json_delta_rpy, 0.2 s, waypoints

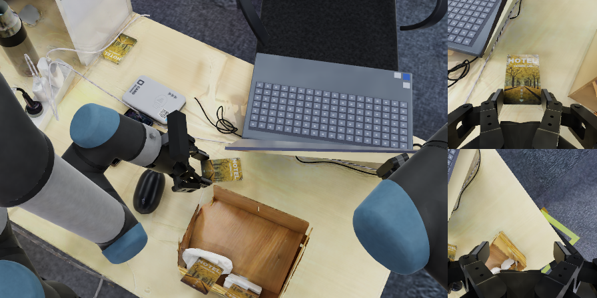R 337 -248 304, 1 1 -100, -66 -75 -2, 85. L 397 111 50, 34 -53 -78, -84 -54 -1, 49. Camera 12 -120 984, 42 20 -88, 43 -90 0

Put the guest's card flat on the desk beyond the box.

{"left": {"position": {"x": 6.5, "y": -10.0, "z": -4.1}, "rotation": {"roll": 0.4, "pitch": 0.4, "yaw": -3.2}, "grip": 0.46}}
